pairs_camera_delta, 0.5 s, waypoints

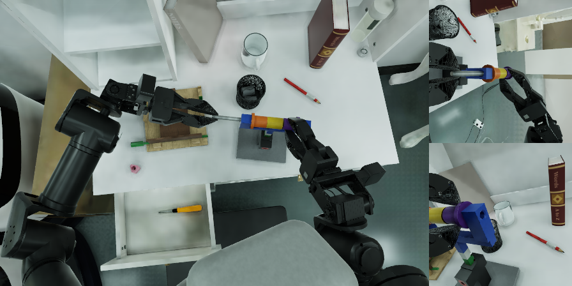R 194 -45 795, -31 -69 65, -6 70 71, 30. L -3 -68 804, 94 17 31, -11 97 -20, 10. Camera 1003, 0 -20 -98

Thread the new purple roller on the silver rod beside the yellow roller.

R: position x=+0 y=-1 z=+0 rotation rx=+0.1 ry=+0.1 rz=+0.0 grip=-30 | L: position x=+8 y=+1 z=+0 grip=-10
